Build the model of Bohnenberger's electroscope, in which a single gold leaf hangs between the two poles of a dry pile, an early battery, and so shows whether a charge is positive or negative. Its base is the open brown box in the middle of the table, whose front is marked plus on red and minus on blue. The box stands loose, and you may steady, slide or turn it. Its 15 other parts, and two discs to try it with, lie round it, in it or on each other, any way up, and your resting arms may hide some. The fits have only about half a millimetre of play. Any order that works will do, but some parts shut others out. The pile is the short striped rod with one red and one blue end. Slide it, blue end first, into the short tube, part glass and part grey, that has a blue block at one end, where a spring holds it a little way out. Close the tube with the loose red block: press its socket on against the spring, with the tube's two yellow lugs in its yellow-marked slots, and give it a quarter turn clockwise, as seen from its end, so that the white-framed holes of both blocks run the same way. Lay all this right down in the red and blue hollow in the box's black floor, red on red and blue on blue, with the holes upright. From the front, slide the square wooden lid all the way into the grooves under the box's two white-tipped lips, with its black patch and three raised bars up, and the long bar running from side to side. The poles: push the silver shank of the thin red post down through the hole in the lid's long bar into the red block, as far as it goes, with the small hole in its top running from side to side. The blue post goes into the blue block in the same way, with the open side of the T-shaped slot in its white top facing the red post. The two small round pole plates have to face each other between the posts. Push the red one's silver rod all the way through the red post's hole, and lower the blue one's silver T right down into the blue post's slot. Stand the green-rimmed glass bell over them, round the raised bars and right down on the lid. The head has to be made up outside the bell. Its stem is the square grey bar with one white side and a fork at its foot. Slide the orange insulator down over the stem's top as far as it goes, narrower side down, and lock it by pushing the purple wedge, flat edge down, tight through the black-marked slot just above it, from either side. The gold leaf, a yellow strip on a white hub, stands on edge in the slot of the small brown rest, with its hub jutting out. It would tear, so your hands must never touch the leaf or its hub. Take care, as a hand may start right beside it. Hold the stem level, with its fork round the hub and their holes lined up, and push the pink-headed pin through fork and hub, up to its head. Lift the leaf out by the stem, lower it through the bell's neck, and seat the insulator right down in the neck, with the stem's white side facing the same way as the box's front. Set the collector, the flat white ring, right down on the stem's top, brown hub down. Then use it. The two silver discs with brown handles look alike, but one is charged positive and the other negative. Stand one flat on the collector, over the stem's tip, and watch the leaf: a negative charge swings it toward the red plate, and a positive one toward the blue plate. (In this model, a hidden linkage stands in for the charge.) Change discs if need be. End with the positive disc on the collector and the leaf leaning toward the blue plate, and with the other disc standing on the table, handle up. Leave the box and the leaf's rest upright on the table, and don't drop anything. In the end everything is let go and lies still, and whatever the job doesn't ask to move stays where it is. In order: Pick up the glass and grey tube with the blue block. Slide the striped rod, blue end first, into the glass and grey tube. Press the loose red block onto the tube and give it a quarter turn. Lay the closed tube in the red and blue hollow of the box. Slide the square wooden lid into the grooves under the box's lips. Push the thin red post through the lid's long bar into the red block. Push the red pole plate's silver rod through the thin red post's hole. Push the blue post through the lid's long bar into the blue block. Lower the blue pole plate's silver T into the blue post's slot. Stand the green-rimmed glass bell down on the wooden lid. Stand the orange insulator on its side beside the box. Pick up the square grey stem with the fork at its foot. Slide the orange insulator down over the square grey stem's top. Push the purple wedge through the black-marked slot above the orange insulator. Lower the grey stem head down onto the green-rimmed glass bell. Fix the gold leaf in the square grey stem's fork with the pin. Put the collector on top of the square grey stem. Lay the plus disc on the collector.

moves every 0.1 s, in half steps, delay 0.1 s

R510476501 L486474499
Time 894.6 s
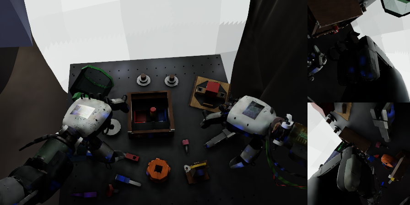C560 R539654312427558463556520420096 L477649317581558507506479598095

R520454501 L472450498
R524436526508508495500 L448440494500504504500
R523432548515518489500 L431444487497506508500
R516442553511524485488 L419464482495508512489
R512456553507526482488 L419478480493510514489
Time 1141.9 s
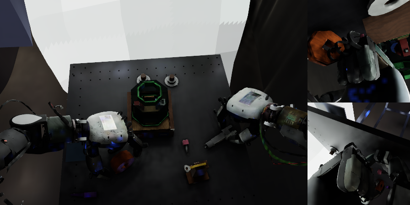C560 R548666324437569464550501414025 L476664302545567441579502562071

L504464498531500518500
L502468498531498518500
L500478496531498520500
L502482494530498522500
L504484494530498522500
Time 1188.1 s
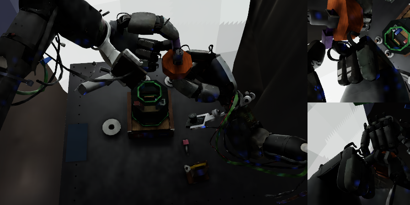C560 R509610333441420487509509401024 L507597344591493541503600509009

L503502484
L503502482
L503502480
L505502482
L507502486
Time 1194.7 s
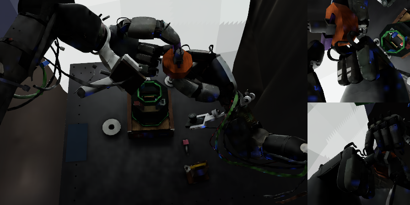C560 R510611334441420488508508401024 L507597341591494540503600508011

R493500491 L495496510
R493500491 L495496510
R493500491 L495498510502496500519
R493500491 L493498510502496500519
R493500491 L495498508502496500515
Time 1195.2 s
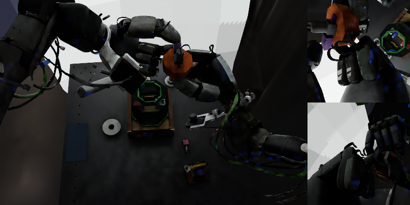C560 R510611334441420489508508401024 L507597341591494540503600508018

R493498491 L495498508502496500510
R495498492 L495498510502496500507
R494498494 L493498510504498500505
R494498494 L493498510504496500505
R494498494 L493500512
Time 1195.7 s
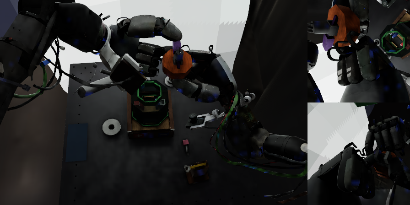C560 R509611334440421488508508401024 L507597341592494540503600508026

R494498494 L493500512
R494498494 L493498512
R496498494 L493498512
R496498496 L489496517502496498505
R498498496 L482494525502496498505
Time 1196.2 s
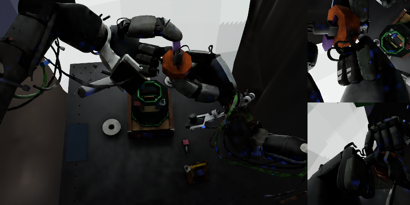C560 R509611333441421488509509401024 L507597341592494539503600508027

L475492534502494500510
L473490538504492500510
L475488540504490498508
L477488536504490498511
L479490535504492500510
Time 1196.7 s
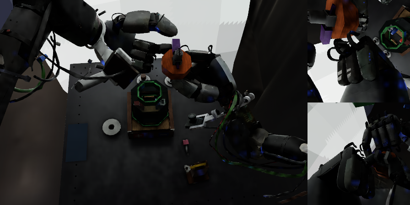C560 R509611333441420488509509401024 L505597343593495538503600507033

L480488533504492500508
L479488535504492498506
L480490533506492498505
L480492531504490498505
L484494525504490500500
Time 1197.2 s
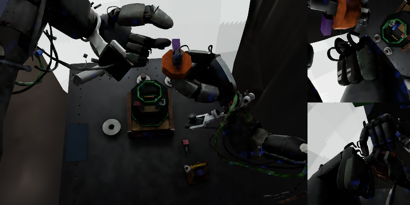C560 R509611333441420488509509401024 L503596346593495537503600507038

L486494521504492500500
L489494519504492500500
L489496519504492498500
L487496519506492498500
L487496519506492500500
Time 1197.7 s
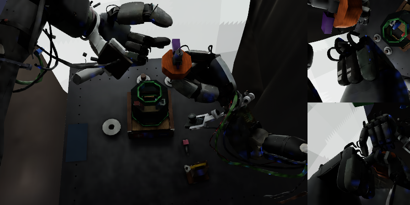C560 R509611333441420488509509401024 L502595346593495537503600507039

L486496521504492500500
L486496521504492500500
L484496521504492500500
L487496519504492500500
L487496519504492500500
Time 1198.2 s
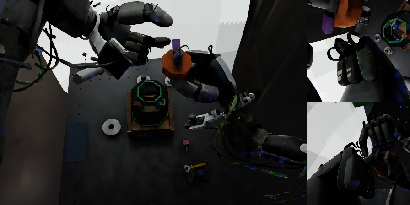C560 R509611333441420488509509401024 L502595346593495537503600507039

L487496519506492500500
L487496519506492498500
L487496519504492498500
L486496521504490500500
L486496521504490500500
L487496519506492500500
L487496519506492500500
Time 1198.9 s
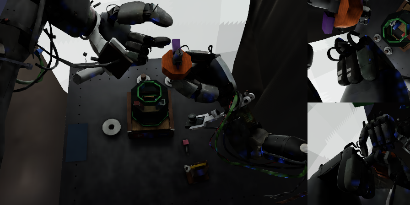C560 R509611333441420488509509401024 L503595346593495538503600506039

L487496519504492500500
L484496521504492498500
L486496521504492498500
L484496521504490500500
L484496521506490500500
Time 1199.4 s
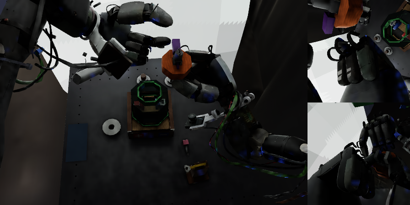C560 R509611333441420488509509401024 L502595346592494538503600506039

L487496519506492500500
L487496519504492500500
L487496519504492498500
L487496519506492498500
L486496521506492500500
L484496521504492500500
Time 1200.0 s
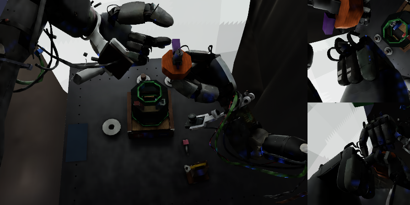C560 R509611333441420488509509401024 L503595346593494537503600507039

L484496521504492500500
L484496521504492500500
L487496519504492500500
L489496519504492498500
L489496519506492498500
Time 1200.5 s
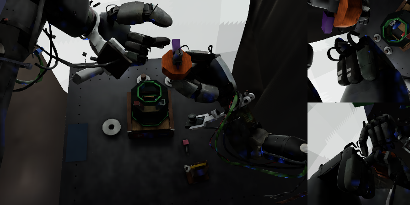C560 R509611333441420488509509401024 L502595346593495537503600507039

L494478528516500499505
L497458536526510500505
L503448542530514500506
L511450543532514498506
L514460533532514500507
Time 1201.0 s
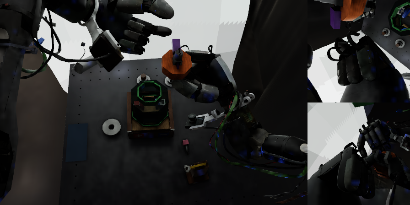C560 R509611333441420488509509401024 L503590348597491521505597522040

L514466525530514502506
L513472515530516504507
L513474511528514504506
L512480503528516504506
L510482499528518506506
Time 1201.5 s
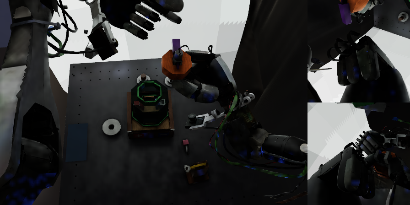C560 R509611333441420488509509401024 L507584347600491496510589544044

L504488498530518506509
L502488500530518506509
L500492498527518508509
L500494498527520508508
L500494498528520506509
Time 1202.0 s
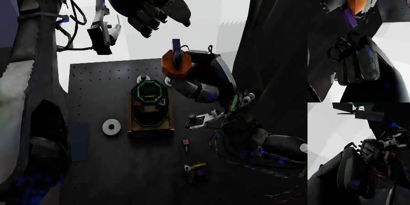C560 R509611333441420488509509401024 L510582341595502470518578560050

L500494500526518506508
L498496502525518508508
L498496504527518508507
L498496504528518506508
L498496506528518506507
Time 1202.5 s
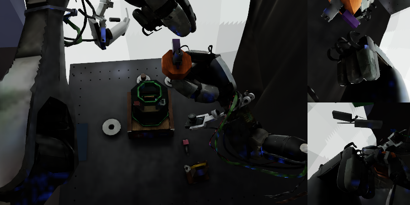C560 R509611333441420488509509401024 L511582336583519447532562572056

L495498510528518506507
L497496510530518506506
L497496512528518506508
L497496514528516506508
L497496516527516508508
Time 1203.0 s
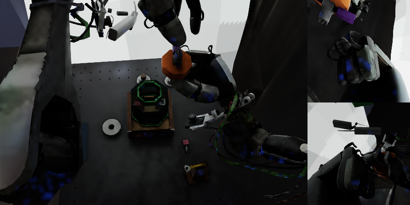C560 R509611333441420488509509401024 L511583335566539436546546576062

L495496518529518508507
L495494518530518506508
L495496520528516506507
L493498520528516506509
L491498517526518506508
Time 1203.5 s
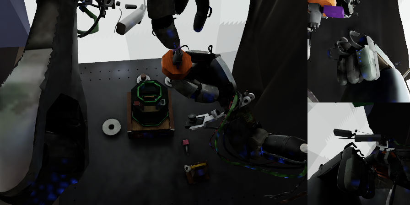C560 R509611333441420488509509401024 L510583336550558435559531574067

L489498517526518506507
L491496519526518506506
L491498519528518506505
L491498517526518506500
L489500515526518506500
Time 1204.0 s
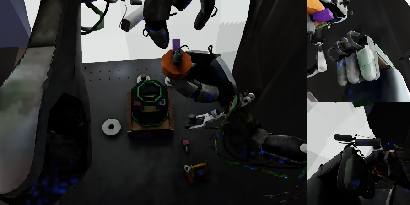C560 R509611333441420488509509401024 L509584337530576442575519564071

L487500515526518506500
L481502515528518506500
L479502514528518506500
L481502513516508501500
L485498513504496498500
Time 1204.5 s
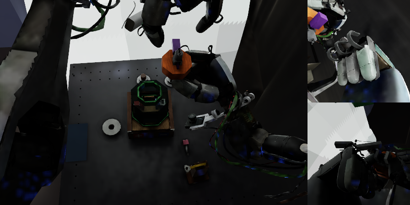C560 R509611333441420488509509401024 L509585337512588455588512547071

L487498515502490498500
L489498515502490498500
L491498515502490498500
L491498515502490498500
L491498515502490498500
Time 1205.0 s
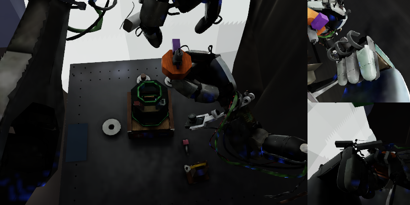C560 R509611333441420488509509401024 L508585337512589456588511546071

L491498515500490498500
L491496515500490498500
L489496515502490498500
L491498513502490498500
L491498513502490500500
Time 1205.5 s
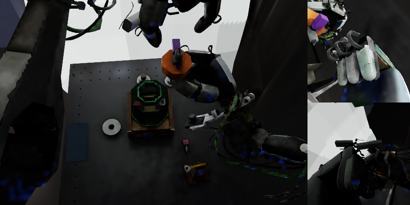C560 R509611333441420488509509401024 L508585337512589455588511546071

L491498515502490498500
L491496515502490498500
L491496515500490498500
L491496515500490498500
L491496515502490498500
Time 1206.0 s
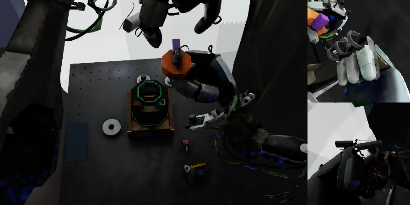C560 R509611333441420488509509401024 L508585337512589455588511546071

L493498516502492498500
L491498515502492498500
L491496513500490498500
L491496513500490498500
L491498513502490498500
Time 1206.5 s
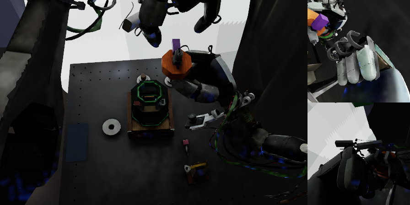C560 R509611333441420488509509401024 L508585337512589456588511546071

L493498516502490500500
L491498515502490500500
L491496515500490498500
L493496514500490498500
L491496513502490498500
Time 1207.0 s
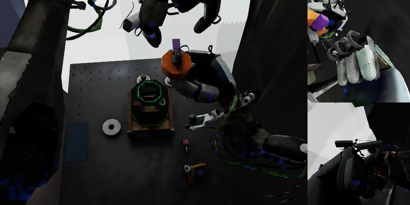C560 R509611333441420488509509401024 L508585337512589455588511546071

L493496514502492498500
L491498515502492498500
L491498515502490498500
L489500513512502501500
L487502511522514504500
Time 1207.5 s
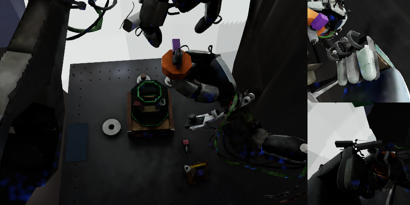C560 R509611333441420488509509401024 L508585337511590457589511544071

L487502507526518504500
L487502507526520504500
L488502505526520502500
L488502503526520502500
L488504499526520502500
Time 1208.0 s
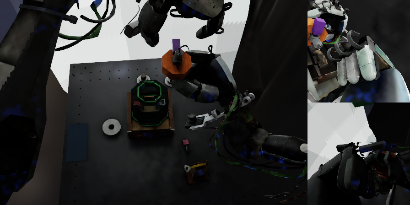C560 R509611333441420488509509401024 L508587336498597477597508523071

L490504499526520500500
L490512503516508499500
L487518507506496498500
L487516513504492498500
L487516515502492498500
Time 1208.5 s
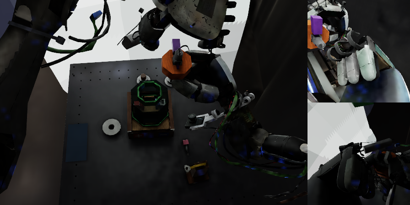C560 R509611333441420488509509401024 L509589334494599491600507507071

L489514515502492498500
L491514515502492498500
L491512513504492498500
L491506515502492498500
L489500515502490498500
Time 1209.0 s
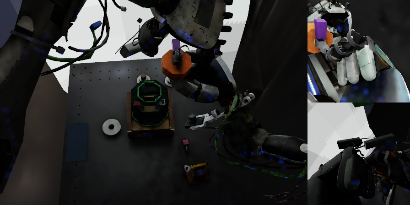C560 R509611333441420488509509401024 L509593334493600493600507506071

L491498515502490498500
L491498515502490496500
L491496515500490496500
L489498517500490498500
L491498517502490498500
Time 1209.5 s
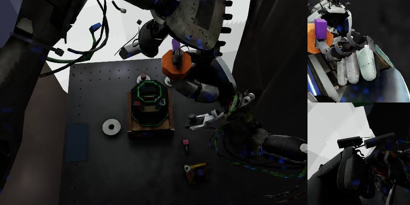C560 R509611333441420488509509401024 L509593334494600493600507506071

L491498515502490498500
L491496515502490498500
L491496515502492498500
L491496517502490498500
L491496515500490498500
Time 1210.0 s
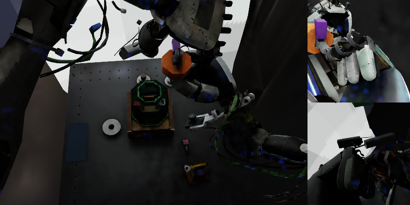C560 R509611333441420488509509401024 L509593334494600493600507506071

L491496515500490498500
L491496515502490498500
L491496515502490498500
L491496515502490498500
L491496515502490498500
L491496515500490498500
L491496517500490496500
L491496517502492496500
L491496515502490498500
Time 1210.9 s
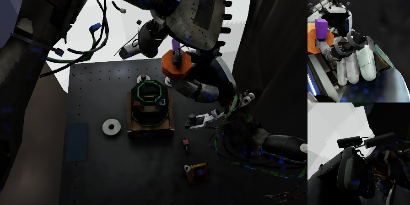C560 R509611333441420488509509401024 L509593334494600493600506506071

L491496515500490498500
L491496517502490498500
L491498517502490498500
L491496515502490498500
L491510513500492498500
L491522513500492498500
L487528513498492498500
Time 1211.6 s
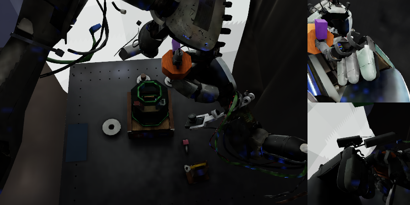C560 R509611333441420488509509401024 L509594333494600493600507505071

L487518515498492498500
L487512515500490498500
L489512515502490498500
L489512515502490498500
L489514513500490498500
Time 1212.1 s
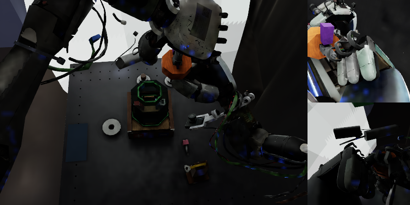C560 R509611333441420488509509401024 L508599333494599491600507505071

L489510515500490498500
L489504513502490498489
L489500513502490498489
L489498513502490498488
L489498515502490498491
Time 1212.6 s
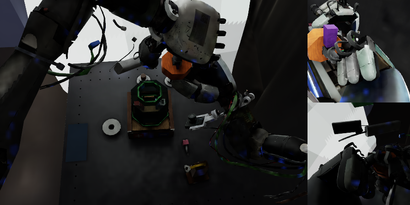C560 R509611333441420487509509401024 L508601333494599492600507505065

L489498515502490498495
L489496515500490498500
L489496515500490498500
L491496515502490498500
L491498513502492498500
L489498515500490498494
L489498515500490498494
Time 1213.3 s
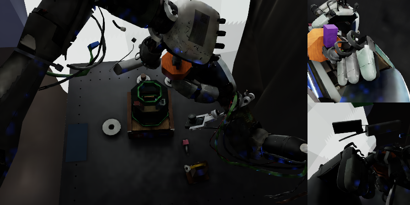C560 R509611333441420487509509401024 L508601333494600492600506505059

L491496515502490498500
L491496515502492500500
L489496515502490498500
L489498515500490498500
L489498515500490500494
L489498515502490500494
L491498515502492498500
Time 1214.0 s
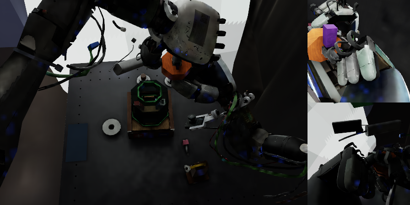C560 R509611333441420487509509401024 L508601332495599491600506505055

L489498515502492498500
L489496515500490498500
L489496515500490500460
L489498515502490500490
L491498515502492498490
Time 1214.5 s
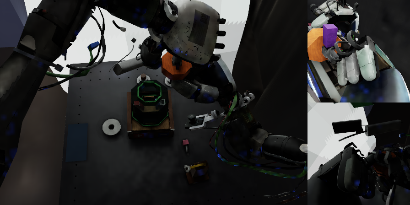C560 R509611333441420487509509401024 L508601332495599491600506505055

L489498515502492498490
L489496515500490498490
L489496515500490500490
L489498515502490500490
L491498515502492498490
L489498515502492498490
